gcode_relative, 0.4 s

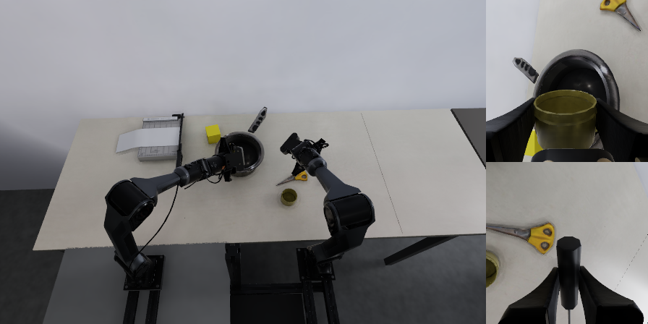R 344 -309 164, 38 -27 -89, 58 -67 46, 22. L 377 -33 164, 59 -51 -62, -74 -5 -67, 61. Camera -191 -31 1031, 53 -3 -85, -5 -100 0

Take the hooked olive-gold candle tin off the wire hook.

T1 G91 G1 X-22.7 Y-11.9 Z-30.5 A-0.3 B9.0 C5.2 S0.0
T2 G91 G1 X-18.6 Y-16.9 Z-6.4 A-9.1 B-1.3 C-3.7 S21.2
